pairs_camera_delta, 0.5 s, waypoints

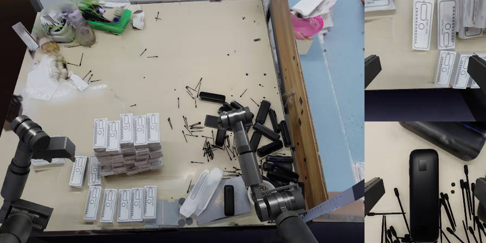R 182 19 1435, 12 7 99, 97 19 -13, 80. L -440 138 1199, 4 43 90, 100 -3 -3, 80. Camera 1354, -1 -46 -89

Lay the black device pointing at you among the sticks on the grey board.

R: position x=-5 y=+1 z=+20 rotation rx=+0.4 ry=-1.3 rz=-0.3 grip=-6 | L: position x=+1 y=+2 z=+1 rotation rx=+0.0 ry=+0.1 rz=+0.0
